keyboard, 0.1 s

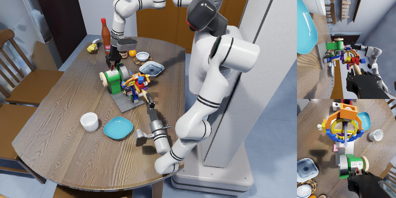R -206 599 862, -27 96 4, -83 -21 -52, 31. L -11 634 631, -25 -19 95, 13 -98 -16, 35. Camera 807, -1 71 70, 100 1 0

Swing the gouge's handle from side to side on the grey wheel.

R> x1 L> w1
